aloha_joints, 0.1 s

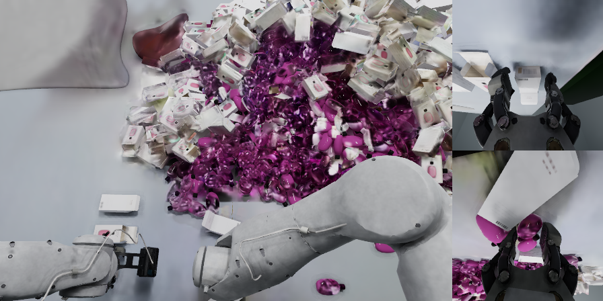R joints 6 -96 -46 -99 -63 -41 30, 214 24 16, 0 0 -100, 11 99 0, 48. L joints -7 -36 55 -119 44 -5 -54, 218 324 24, 1 20 -98, -100 0 -1, 66. Camera 196 16 805, 43 0 -90, 0 -100 0
[-0.118, -0.630, 0.967, -2.084, 0.777, -0.092, -0.935, 0.55, 0.097, -1.682, -0.797, -1.733, -1.092, -0.708, 0.518, 0.40]

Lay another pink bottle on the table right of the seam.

[-0.118, -0.630, 0.967, -2.084, 0.777, -0.092, -0.935, 0.56, 0.130, -1.673, -0.778, -1.766, -1.066, -0.718, 0.530, 0.24]
